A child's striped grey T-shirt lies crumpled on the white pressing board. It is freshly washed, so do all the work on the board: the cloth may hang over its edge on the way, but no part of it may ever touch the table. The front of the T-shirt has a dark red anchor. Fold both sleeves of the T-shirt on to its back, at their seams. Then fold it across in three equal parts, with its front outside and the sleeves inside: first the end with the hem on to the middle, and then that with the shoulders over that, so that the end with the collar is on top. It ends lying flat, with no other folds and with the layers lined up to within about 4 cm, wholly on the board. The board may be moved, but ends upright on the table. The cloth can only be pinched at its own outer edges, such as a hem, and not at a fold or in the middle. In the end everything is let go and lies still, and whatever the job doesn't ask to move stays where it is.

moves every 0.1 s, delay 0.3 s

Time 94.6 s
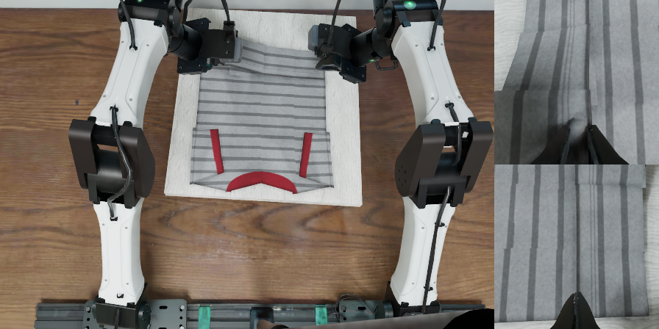C571 R537687366439578514509489599000 L491694373549584524496529405013

R500503499 L499506499
R501503500 L499506499
R501504500 L500505499
R501503500 L500505500
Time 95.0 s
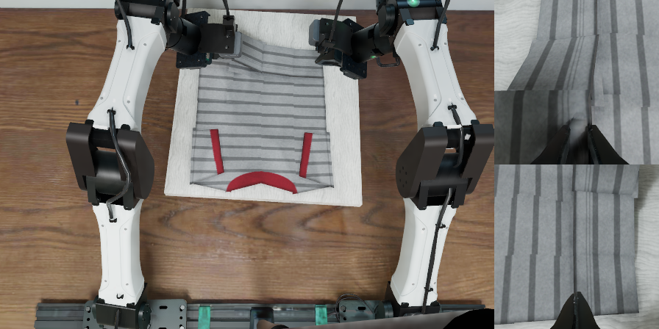C571 R536684366437576516509487599000 L491690374549583527497533406013

R501504500 L500505500
R501504500 L500504500
R500503499 L500504500
R500503499 L500504500
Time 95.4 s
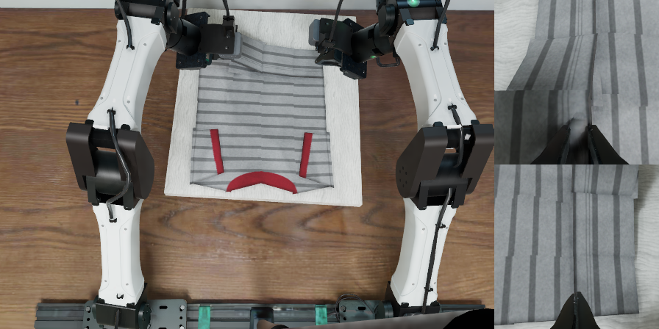C571 R536684366437576515509487599000 L491691374549583526497532405013

R501503500 L500504500
R501503500 L500504500
R500503500 L500504500
R500503500 L500504500
R500503500 L500504500
R500503500 L500504500
R500506501499500500530 L500504500
R500509501499500500530 L500504500
R499511502498500500517 L500503500
R499514503 L500502500
R499517504498499500500
R499519504
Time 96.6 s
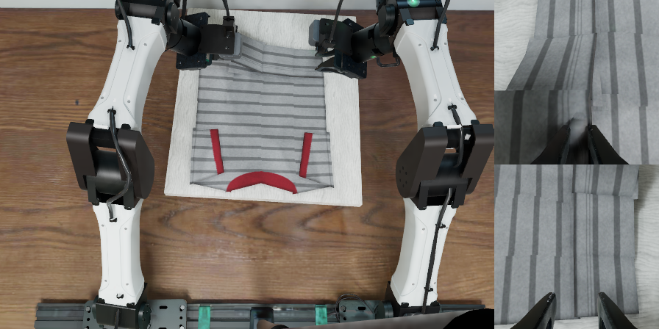C571 R536684366437576515508487599029 L491691374549583526497532405013

R498520505
R498518506499499501500
R498520504
R498522504498498501500
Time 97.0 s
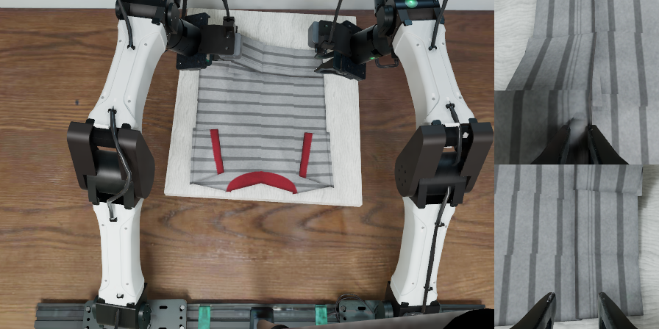C571 R536685367437576514508488599029 L491692374549583526497531405013

R498522503497498501500
R497522503497498501500
R498520504
R497516505
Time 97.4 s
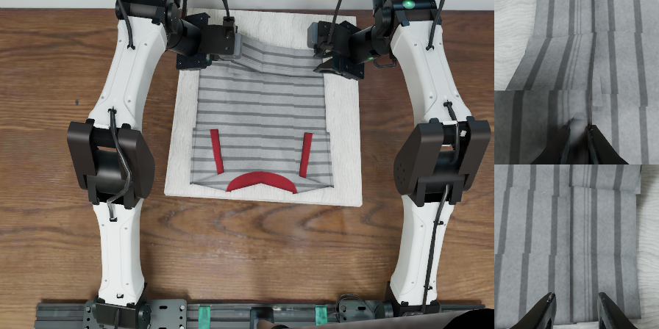C571 R536688368436576514507487599029 L491692374549583526497531405013

R497512505
R497514505499499501507
R497516504499498501507
R497518505
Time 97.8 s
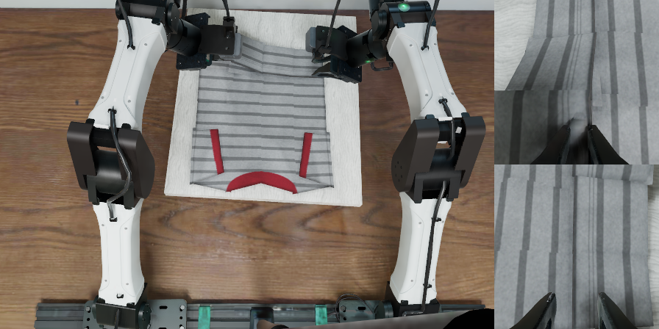C571 R536692368436576512506489599029 L491692374549583526497531405013

R497517505
R497515505
R497516504
R497519501
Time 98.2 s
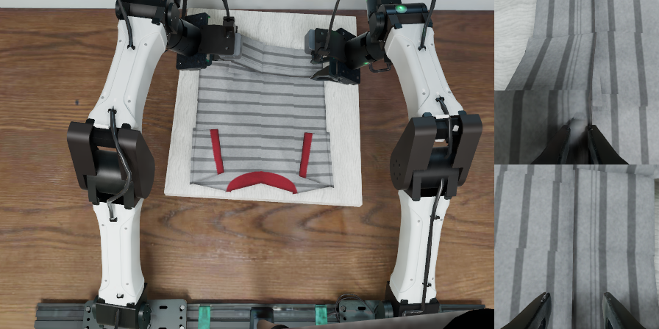C571 R536694368436576511505490599035 L491692374549583526497531405013

R498521499497499500500
R498524497496499500500
R498525497496499500500
R498526497496499500500
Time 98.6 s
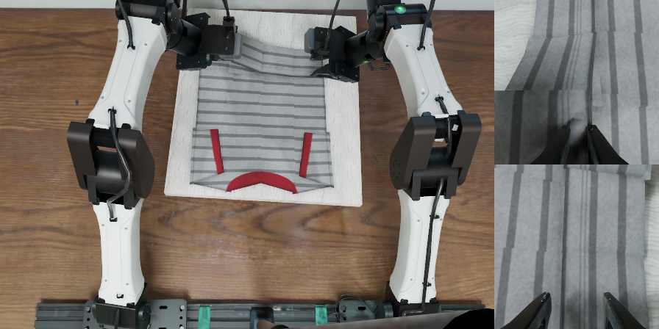C571 R536695370435575513505487599035 L491692374549583526497531405013

R498526497496500500500
R498527497496500500500
R498526496496500500500
R498522497496500500500
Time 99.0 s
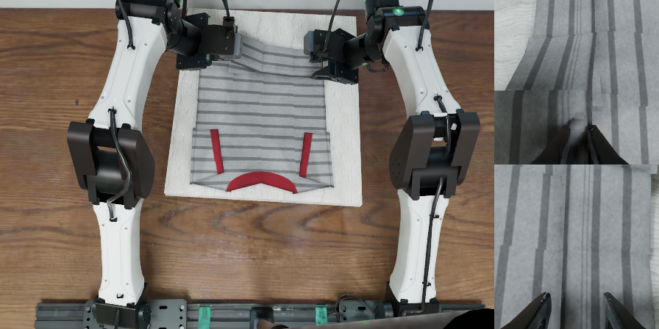C571 R536697370435575513505487599035 L491692374549583526497531405013

R498519496496500500500
R498518497496500500500
R498518497496500500500
R498517497496500500500
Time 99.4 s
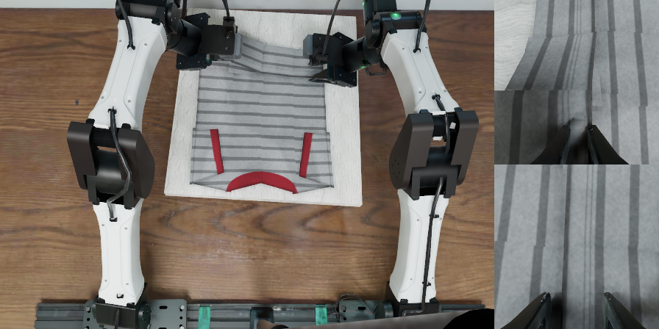C571 R536699370435575513505487599035 L491692374549583526497531405013

R498517497496500500500
R498517497496500500500
R499516496496500499500
R500500500500500500500
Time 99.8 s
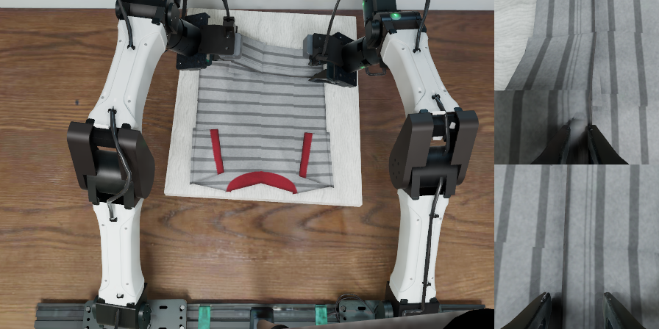C571 R535700370435575513505487599035 L491692374549583526497531405013

R500500500
hold
hold
R500502499499500499492
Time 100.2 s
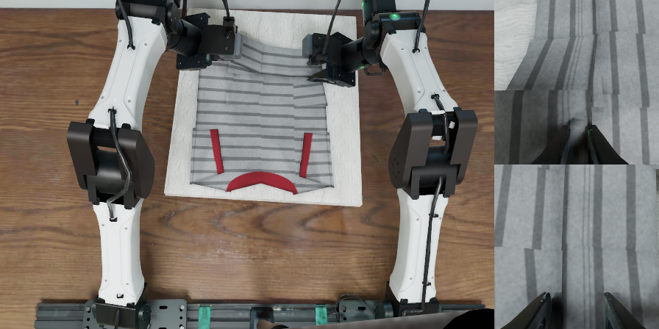C571 R535700371434574513504487599035 L491692374549583526497531405013

R500503498498500499492
R500504498498500499487
R501504498498500498491
R501505498498500498487
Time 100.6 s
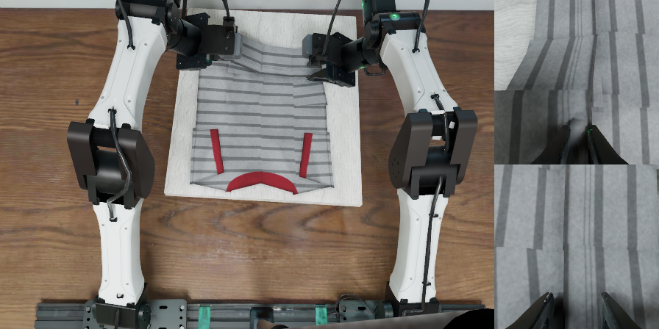C571 R535700371433574513504487599030 L491692374549583526497531405013

R501505498497500498491
R502506499498500497491
R502505501499500497493
R502505501499500497494
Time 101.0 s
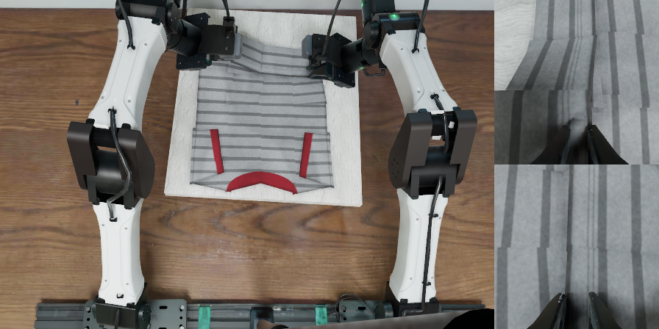C571 R534700370433573512504488599015 L491692374549583526497531405013

R502505501499500497494
R502505501
R502505501500500497487
R502505501
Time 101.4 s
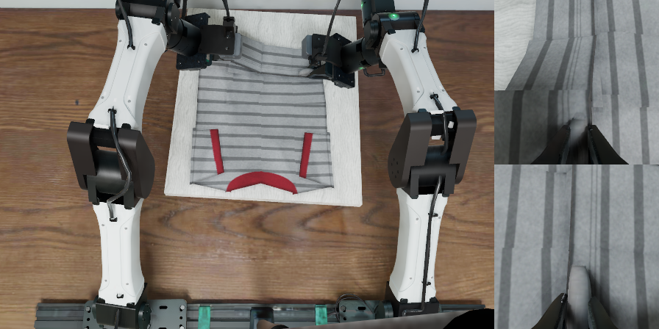C571 R534700370433573511504489599014 L491692374549583526497531405013

R502505501
R502505501
R501505501
R501504501
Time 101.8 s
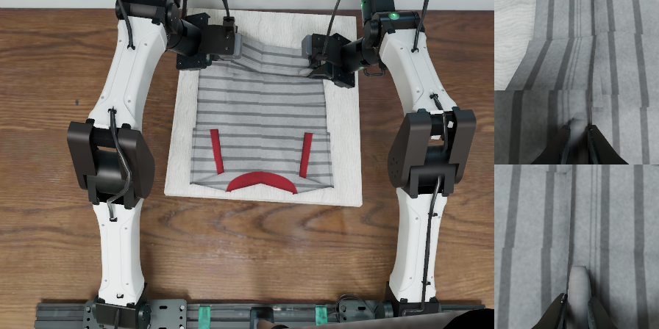C571 R534700370433573511504489599013 L491692374549583526497531405013

R501504500
R502488499
R503472497500501498490
R504455494502504498490
R505440495507506499490
R504442497508505500490
R502444498509504501490
R501455499508502502490
